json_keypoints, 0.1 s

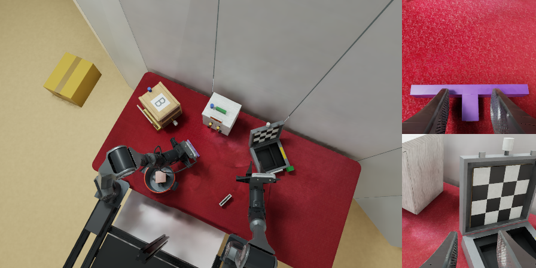R 360 -235 165, 89 30 -34, 37 -92 15, 31. L 326 71 28, 61 -36 -71, -51 -86 0, 34. Camera 99 -110 1290, 24 13 -96, 42 -91 -1
{"right": {"points": [253.3, -271.1, 205.8, 350.8, -211.8, 160.8, 369.4, -258.3, 168.5]}, "left": {"points": [253.7, 113.4, 113.4, 312.7, 47.5, 28.1, 340.2, 93.7, 28.3]}}

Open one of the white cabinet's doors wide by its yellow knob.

{"right": {"points": [272.4, -229.3, 221.4, 375.0, -175.3, 181.7, 390.1, -222.4, 188.0]}, "left": {"points": [248.6, 116.3, 116.1, 306.8, 49.2, 30.8, 335.5, 97.0, 30.9]}}
